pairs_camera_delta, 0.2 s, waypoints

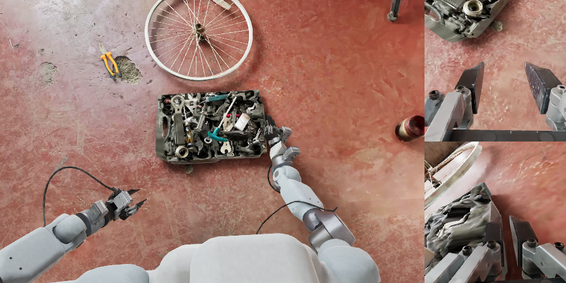R 236 -105 1493, -16 -83 53, 87 13 47, 10. L -248 188 1230, 52 -22 82, 62 76 -19, 42. Camera 1452, 0 -24 -97

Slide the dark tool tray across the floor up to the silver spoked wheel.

R: position x=-37 y=+2 z=-6 rotation rx=+0.4 ry=-2.0 rz=-2.7 grip=+5 | L: position x=+0 y=+0 z=+0 grip=+1
